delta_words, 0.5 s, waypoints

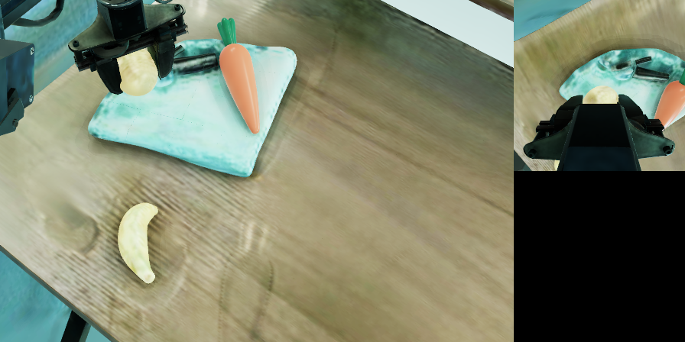R -106 529 491, 0 100 3, 89 -1 45, 36. Camera 595, 0 81 59, 100 0 0

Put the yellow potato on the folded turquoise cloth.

R right 7 down 31 away 9 tipnear 1 cw 2 close 36
